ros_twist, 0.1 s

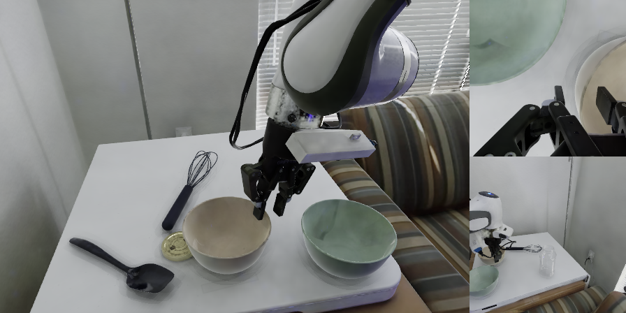R 598 137 80, 5 21 -98, 26 94 21, 40. Camera 321 471 447, 63 -58 -51, -69 -73 -2

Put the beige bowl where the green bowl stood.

twist: {linear: {x: 0.000, y: 0.008, z: -0.025}, angular: {x: 0.00, y: 0.00, z: 0.00}}
gripper: {position: 0.040}
